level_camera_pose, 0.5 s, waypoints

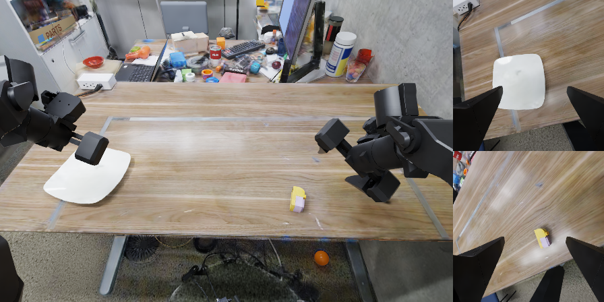R 248 437 362, -18 83 52, 69 48 -53, 86. L -347 412 407, -2 85 53, 93 21 -30, 86. Camera 622, 0 73 68, 100 1 0
R562609341482583552569548447086 L413603352498585553593521470086

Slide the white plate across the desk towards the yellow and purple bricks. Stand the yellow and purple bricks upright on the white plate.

R556629343466590526500528404086 L379624351508592539582516445086
